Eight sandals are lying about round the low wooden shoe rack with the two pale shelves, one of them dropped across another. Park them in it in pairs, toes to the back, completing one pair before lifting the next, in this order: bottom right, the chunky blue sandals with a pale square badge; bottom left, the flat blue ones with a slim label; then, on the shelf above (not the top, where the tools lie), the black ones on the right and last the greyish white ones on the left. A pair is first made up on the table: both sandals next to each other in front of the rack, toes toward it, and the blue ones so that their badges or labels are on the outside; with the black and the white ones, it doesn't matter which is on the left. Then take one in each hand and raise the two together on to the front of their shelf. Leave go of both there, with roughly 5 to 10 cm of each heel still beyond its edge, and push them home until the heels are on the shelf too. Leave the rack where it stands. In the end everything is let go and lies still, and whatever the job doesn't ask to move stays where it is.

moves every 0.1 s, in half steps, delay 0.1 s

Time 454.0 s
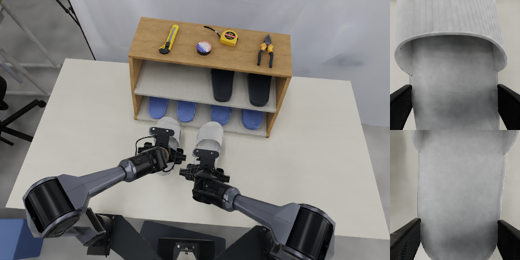C565 R512703300507589544599500483072 L477703318504591542599503484083

R457396534 L465380541507500491490
R476434520 L482412528507500491490
R493462509 L498438518509502491490
R502480502 L507456511509500489490
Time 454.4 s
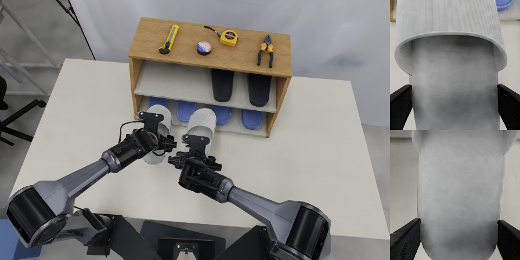C565 R505689305507589545599501483072 L470691323502591541599505485083

R502484502 L511460511509500489490
R500482504 L513460511509500489490
R500482504 L513460511509500489490
R500484502 L511468509507500491490
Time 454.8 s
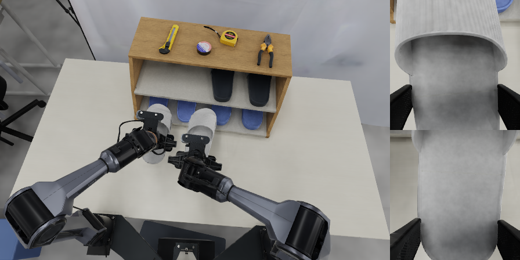C565 R506689305508589544599500483072 L471689323504591542599503484083

R500490502 L506480505506500496490
R500492500 L502490504
R500494500 L500496502
R500494500
